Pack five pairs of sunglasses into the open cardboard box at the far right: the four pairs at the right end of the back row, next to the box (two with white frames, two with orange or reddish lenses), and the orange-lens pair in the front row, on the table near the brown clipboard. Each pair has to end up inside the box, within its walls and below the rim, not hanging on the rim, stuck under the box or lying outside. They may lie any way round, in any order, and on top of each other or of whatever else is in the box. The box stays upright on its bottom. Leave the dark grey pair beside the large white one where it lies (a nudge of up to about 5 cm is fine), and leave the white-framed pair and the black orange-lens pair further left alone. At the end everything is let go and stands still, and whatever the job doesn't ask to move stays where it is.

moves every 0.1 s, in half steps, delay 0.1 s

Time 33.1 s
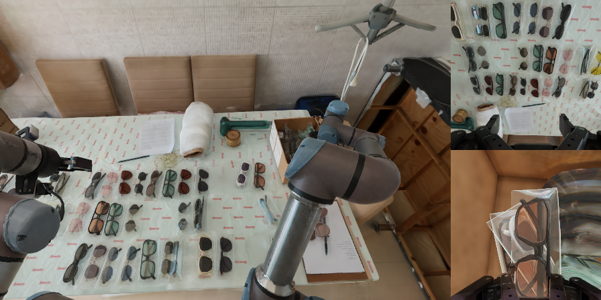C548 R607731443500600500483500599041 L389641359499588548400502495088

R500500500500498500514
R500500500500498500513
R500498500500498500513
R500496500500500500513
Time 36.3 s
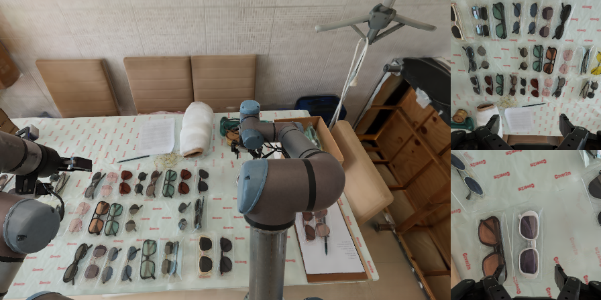C548 R520726437500600500405500530074 L389641359499588548400502495088

hold
hold
hold
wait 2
R498514489500500500485
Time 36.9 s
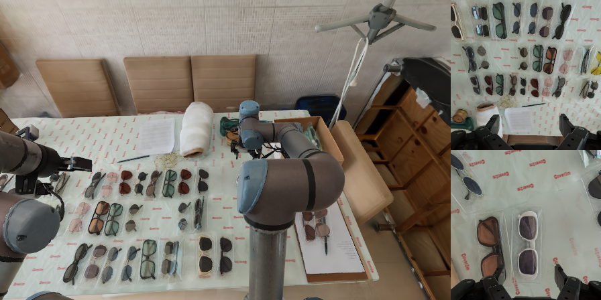C548 R519727437500600500405500530074 L389641359499588548400502495088

R496528475500500500485
R491546464500500500485
R490558456
R490556463
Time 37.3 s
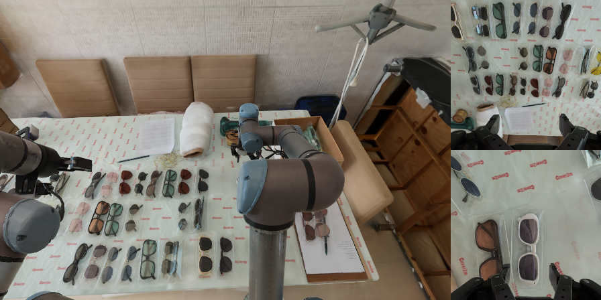C548 R519730434500600499405500530059 L389641359499588548400502495088

R492554470
R495552479
R497550488
R499554492
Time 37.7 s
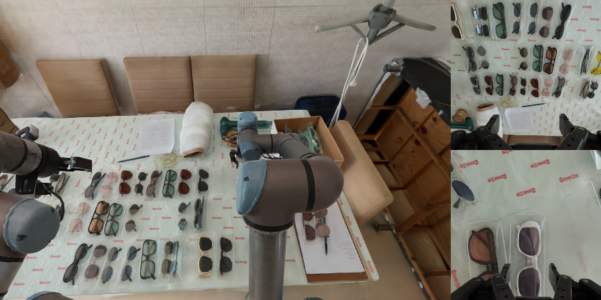C548 R518736431500600500405500530059 L389641359499588548400502495088

R498554496
R500550497
R500548497
R500534497500500500460
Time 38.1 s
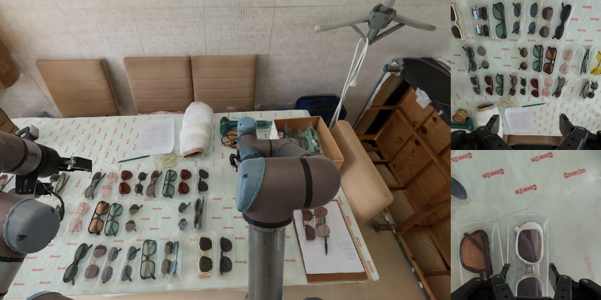C548 R518742430500600500405500530059 L389641359499588548400502495088

R498524499500500500460
R500514500500500500460
R500506500
R500504500500500500460
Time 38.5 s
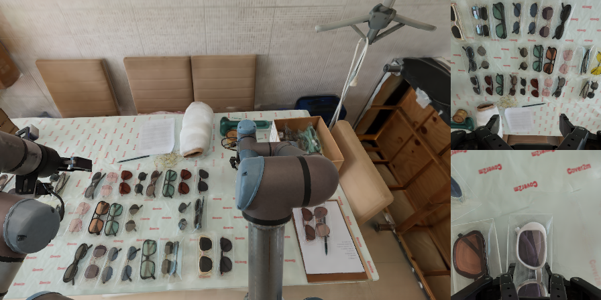C548 R517745430500600500405500530040 L389641359499588548400502495088

R501504498500500500462
R501504498500500500462
R501504498500500500462
R500504497
